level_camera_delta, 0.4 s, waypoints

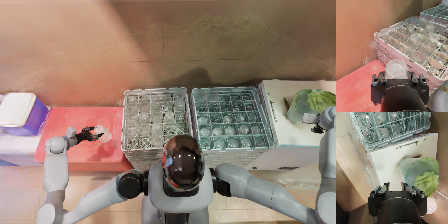R 750 899 399, 40 86 30, 21 -41 89, 37. L -451 1146 473, 47 68 57, 77 0 -64, 65. Camera 1942, 0 88 47, 100 1 0

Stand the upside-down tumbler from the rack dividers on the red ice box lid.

R500500500500500500501 L484633453500481499459
